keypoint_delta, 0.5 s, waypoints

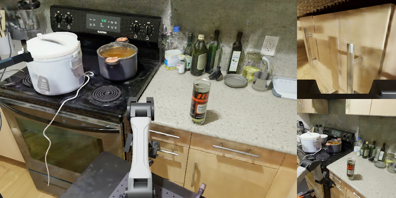R 51 933 852, 22 77 59, 25 -63 73, 31. Camera 1189, 0 58 82, 100 0 0

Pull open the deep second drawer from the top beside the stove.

R500498508499496506497501499
